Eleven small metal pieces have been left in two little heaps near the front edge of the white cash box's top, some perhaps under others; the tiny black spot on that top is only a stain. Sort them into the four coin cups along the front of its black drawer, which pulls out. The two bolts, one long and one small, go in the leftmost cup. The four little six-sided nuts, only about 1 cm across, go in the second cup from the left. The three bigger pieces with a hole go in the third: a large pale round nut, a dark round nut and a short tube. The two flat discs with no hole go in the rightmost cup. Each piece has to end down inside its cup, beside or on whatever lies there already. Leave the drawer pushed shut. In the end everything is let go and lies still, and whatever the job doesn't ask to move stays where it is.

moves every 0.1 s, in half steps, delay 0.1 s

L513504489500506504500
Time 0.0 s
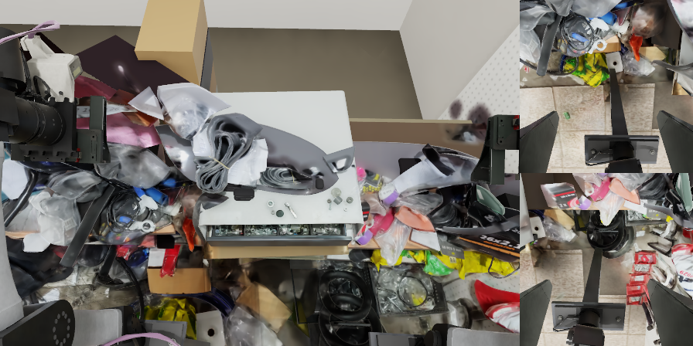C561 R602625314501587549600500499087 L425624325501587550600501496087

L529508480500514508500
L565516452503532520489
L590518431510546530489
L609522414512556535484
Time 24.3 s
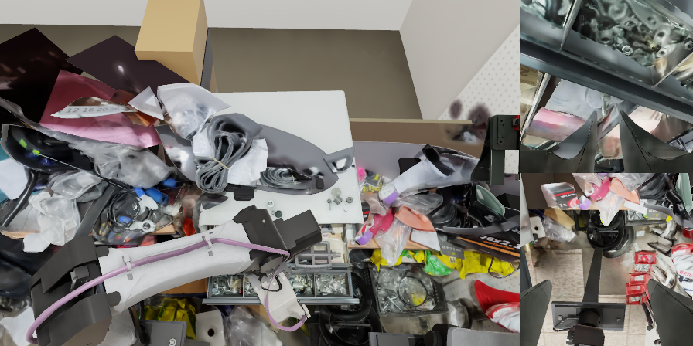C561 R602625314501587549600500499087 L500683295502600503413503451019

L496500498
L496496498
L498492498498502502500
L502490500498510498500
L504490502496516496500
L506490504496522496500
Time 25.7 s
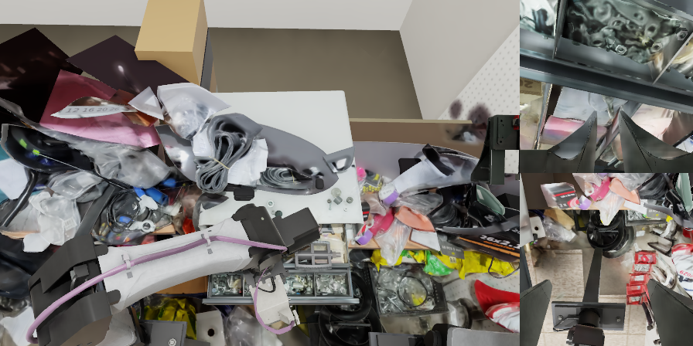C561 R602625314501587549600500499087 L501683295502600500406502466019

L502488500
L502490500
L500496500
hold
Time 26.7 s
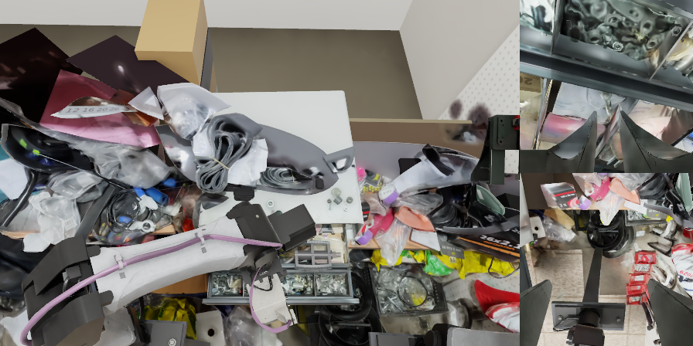C561 R602625314501587549600500499087 L500682295504600498406503467019

L500520502
L500520502
L500520502
L500522502
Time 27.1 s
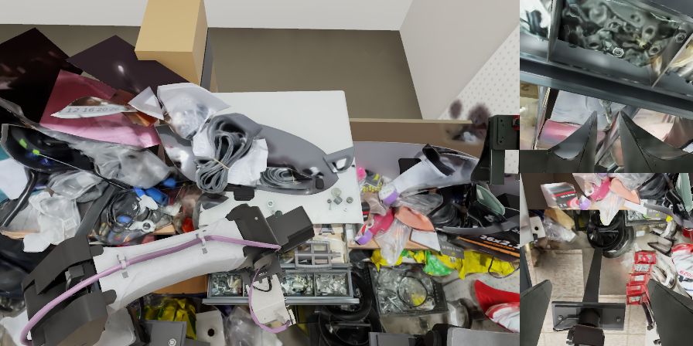C561 R602625314501587549600500499087 L500684295505600499406504467019

L500520502
L500520502
L500518502
L500516502
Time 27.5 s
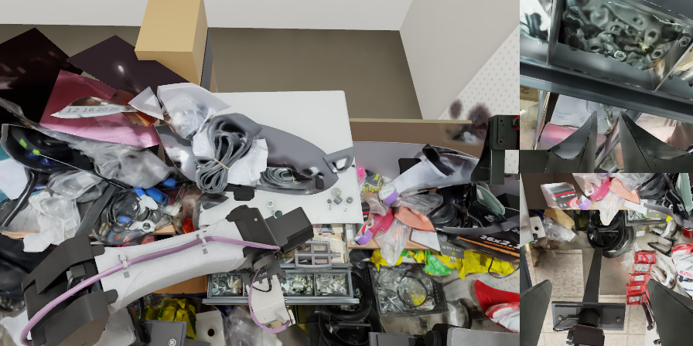C561 R602625314501587549600500499087 L500685295506600499406505467019

L500516502
L500516502
L500514500
L498510500
L498506500
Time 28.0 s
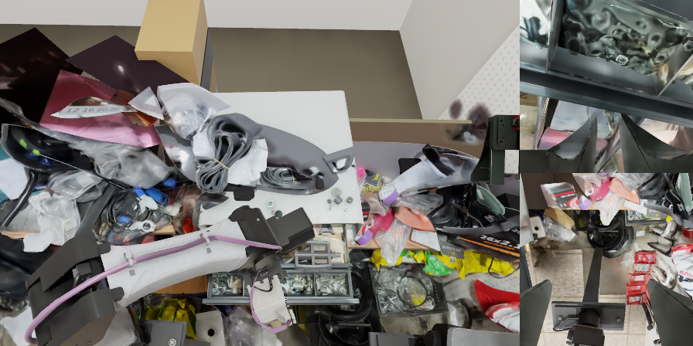C561 R602625314501587549600500499087 L501687295505600498406504467019

L498504500
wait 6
L498504500
L498504500500500502494
L498504500500500502494
L498504500500500502491
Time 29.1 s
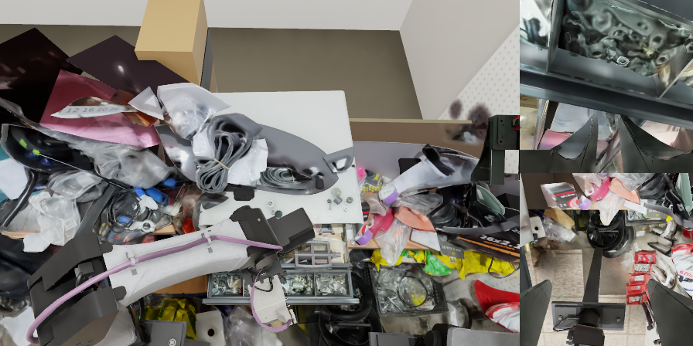C561 R602625314501587549600500499087 L501687295505600499406504467016

L498504498500500502492
L498504498500500502494
L498504498500500502495
L498504498500500502495
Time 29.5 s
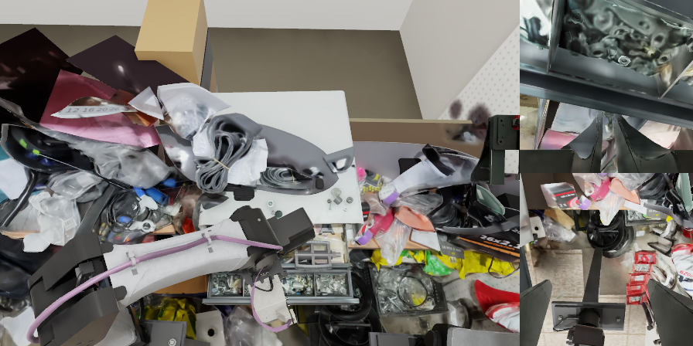C561 R602625314501587549600500499087 L501687296505600499406504467010

L498504498500500502495
L498496500500500500504
L500488500
L502476500
L504462500
